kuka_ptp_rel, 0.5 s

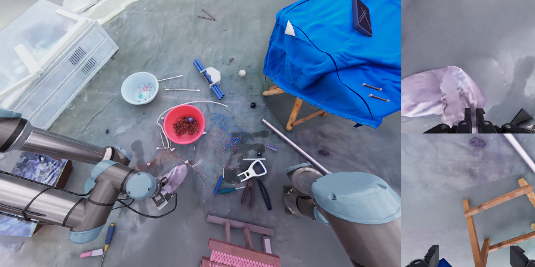R joints 25 -114 103 -91 -63 -64, 380 -741 411, 48 3 -87, -3 100 2, 88. L joints -15 -115 133 -100 -100 -147, 15 247 159, -14 17 -98, -67 71 22, 9. Camera 106 7 870, 28 6 -96, 8 -100 -4

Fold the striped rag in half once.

L: PTP_REL {A1 10.00, A2 18.82, A3 -7.78, A4 -3.04, A5 -2.09, A6 11.90}
L: GRIP(0.1)
